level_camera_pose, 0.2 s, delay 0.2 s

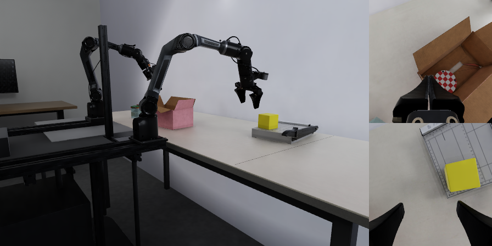R 289 120 1136, 20 95 25, 39 15 -91, 90. L -146 69 1503, 55 84 4, 8 0 -100, 0. Camera 271, 0 18 98, 100 1 0
R572530534520595525539515409090 L463517626555584504508500400000

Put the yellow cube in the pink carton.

R582530526525594521551506414091
